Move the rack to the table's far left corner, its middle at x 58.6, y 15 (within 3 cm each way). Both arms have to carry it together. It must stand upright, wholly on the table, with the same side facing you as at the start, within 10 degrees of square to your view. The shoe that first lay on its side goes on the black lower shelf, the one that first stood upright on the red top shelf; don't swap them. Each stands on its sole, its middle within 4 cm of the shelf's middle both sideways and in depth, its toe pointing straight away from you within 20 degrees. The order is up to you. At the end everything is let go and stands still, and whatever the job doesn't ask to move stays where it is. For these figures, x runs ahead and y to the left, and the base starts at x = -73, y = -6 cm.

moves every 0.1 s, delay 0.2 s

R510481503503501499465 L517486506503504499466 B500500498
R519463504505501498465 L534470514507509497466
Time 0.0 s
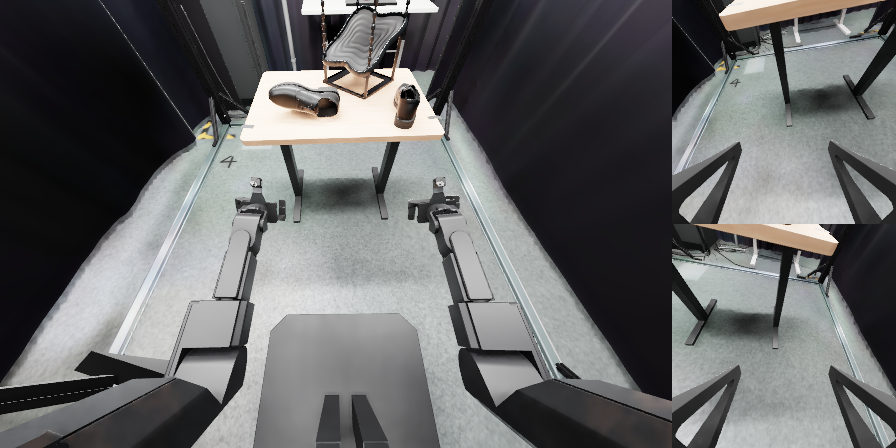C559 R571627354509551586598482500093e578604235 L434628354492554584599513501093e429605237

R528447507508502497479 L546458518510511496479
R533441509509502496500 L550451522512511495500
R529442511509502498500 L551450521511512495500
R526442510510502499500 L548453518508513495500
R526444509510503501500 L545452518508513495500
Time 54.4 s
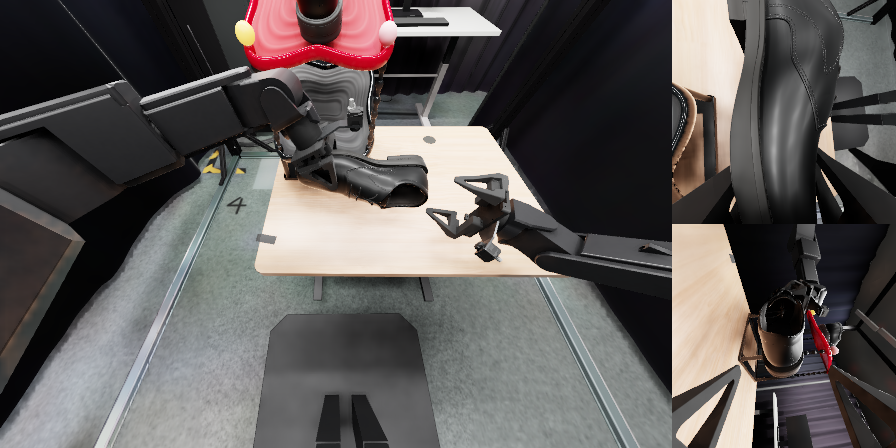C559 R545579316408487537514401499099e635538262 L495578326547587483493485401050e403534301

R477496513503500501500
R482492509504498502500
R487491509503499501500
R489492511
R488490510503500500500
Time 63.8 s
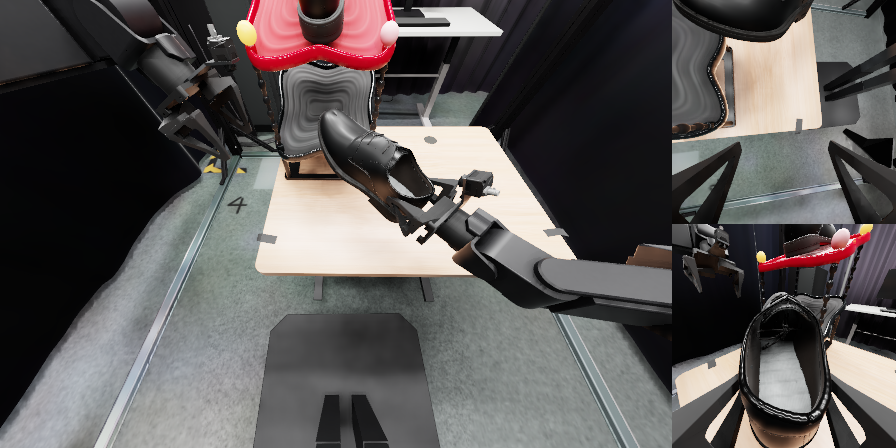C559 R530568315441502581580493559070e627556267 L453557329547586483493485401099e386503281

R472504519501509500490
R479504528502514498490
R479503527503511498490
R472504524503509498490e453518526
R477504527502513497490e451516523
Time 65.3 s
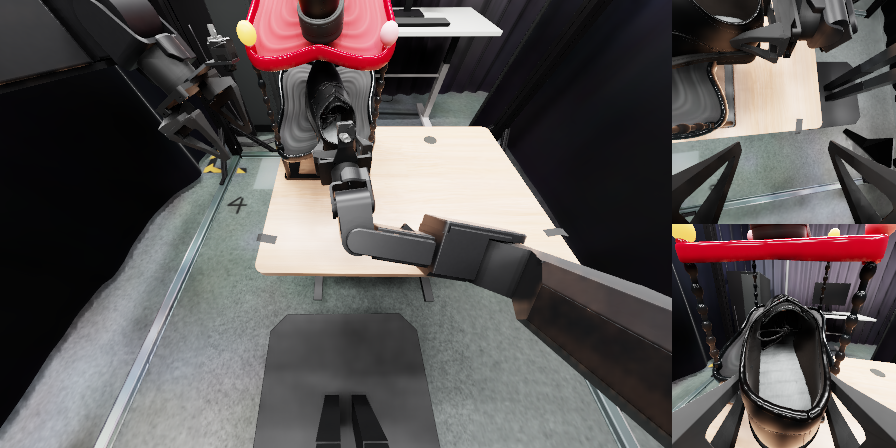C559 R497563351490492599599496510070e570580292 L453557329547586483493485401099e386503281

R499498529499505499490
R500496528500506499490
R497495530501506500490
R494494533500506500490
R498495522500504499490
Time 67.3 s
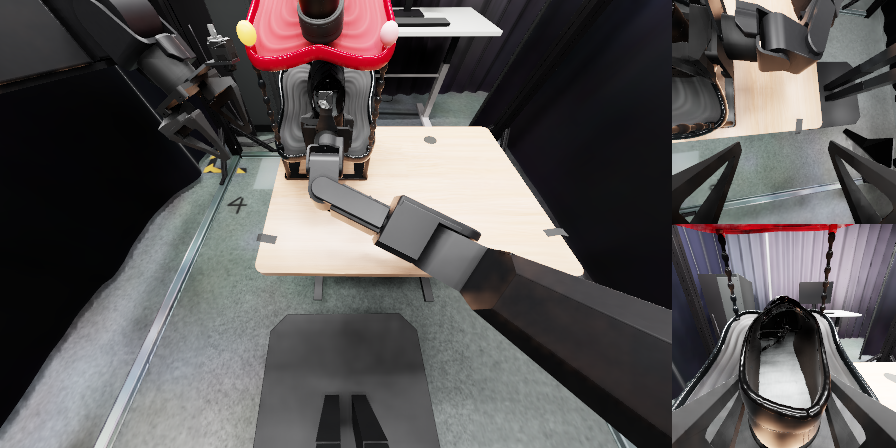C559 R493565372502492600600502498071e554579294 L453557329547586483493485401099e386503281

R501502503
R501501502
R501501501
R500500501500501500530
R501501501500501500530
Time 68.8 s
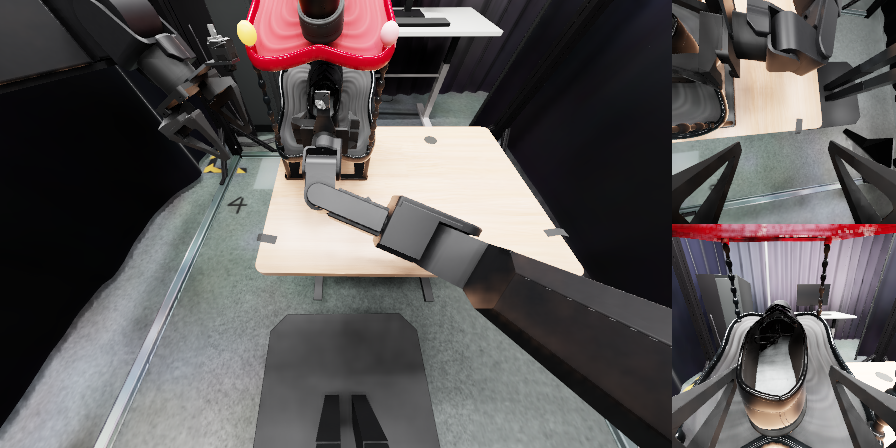C559 R493564364504492600600501496099e555579293 L453557329547587483493485401099e386503281

R499502479e501514487
R498504479e501517484
R501510483497500502500
R501502488
R499499490
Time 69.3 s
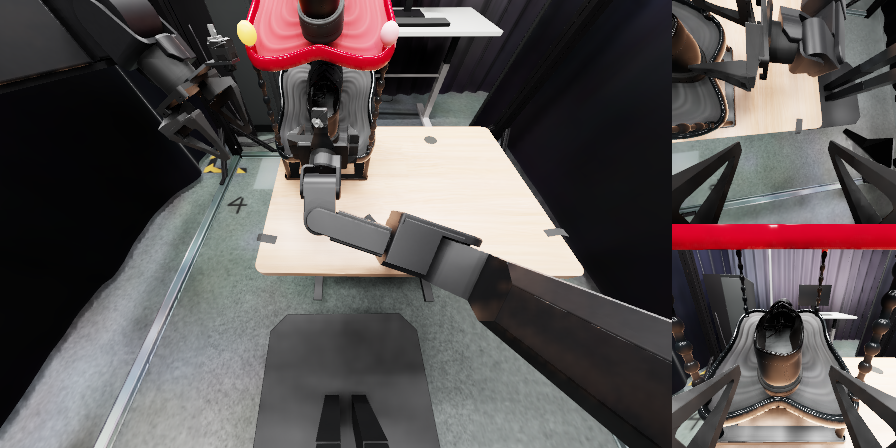C559 R493565355504492600600500496099e556583290 L453557329547587483493485401099e386503281

R498499490e499512488
R497501489e498514486
R502508490497500502500
R499501491
R499498494
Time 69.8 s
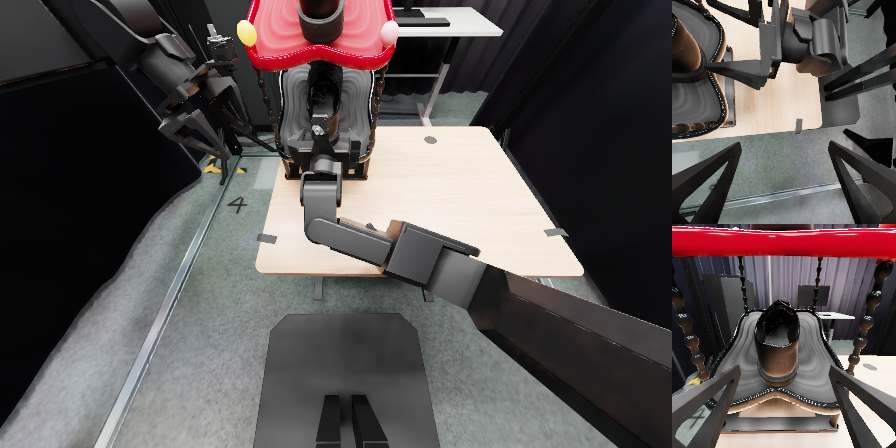C559 R493565352503492600600499497099e556586287 L453557329547587483493485401099e386503281

R499500496e498506494
R499501497
R500502497
R499500498
R499499498
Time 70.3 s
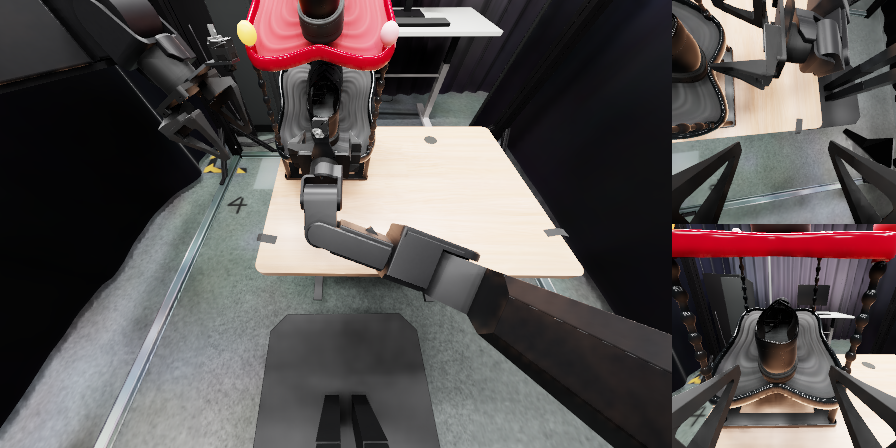C559 R493565351503492600600499497099e556587285 L453557329547587483493485401099e386503281

R500500498
hold
hold
hold
hold
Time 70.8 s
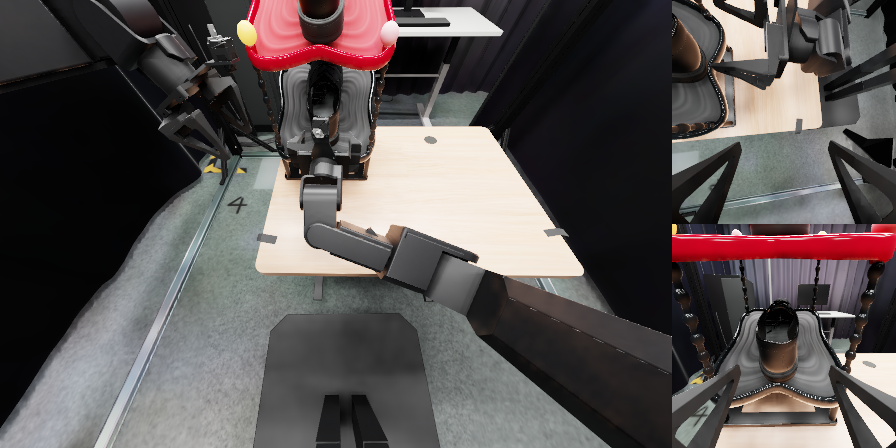C559 R493565350503492600600500497099e555588285 L453557329547587483493485401099e386503281

hold
hold
hold
hold
hold
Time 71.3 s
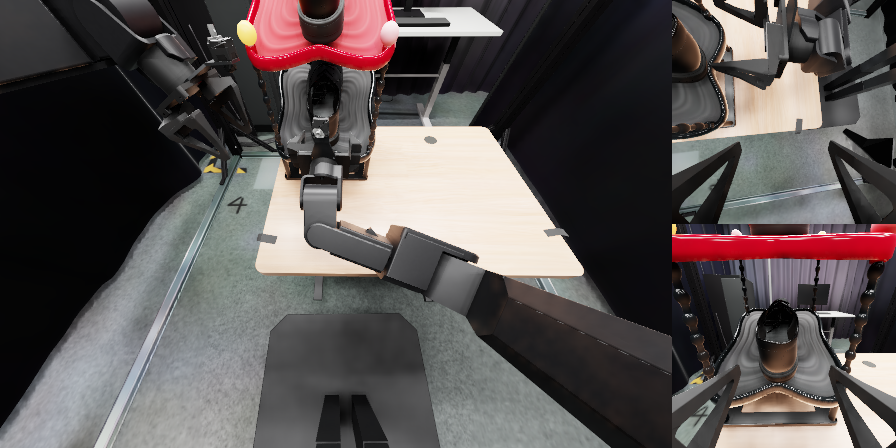C559 R493565350503492600600500497099e556588285 L453557329547587483493485401099e386503281

hold
hold
hold
hold
hold
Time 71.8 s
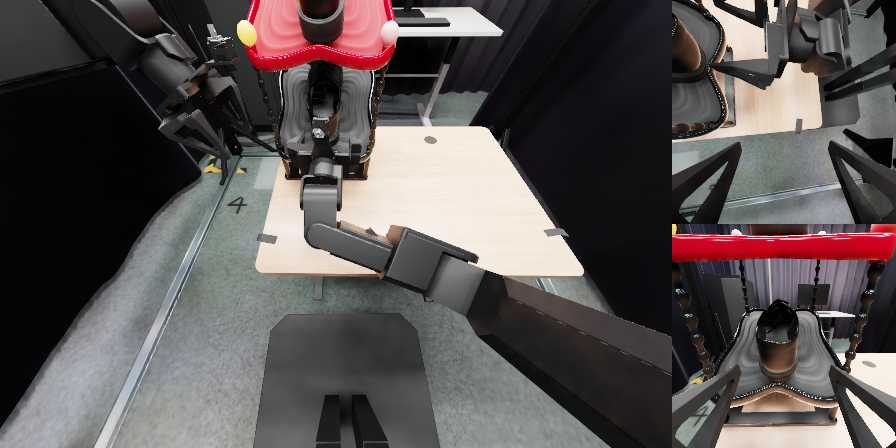C559 R493565350503492600600500497099e556588285 L453557329547587483493485401099e386503281

done
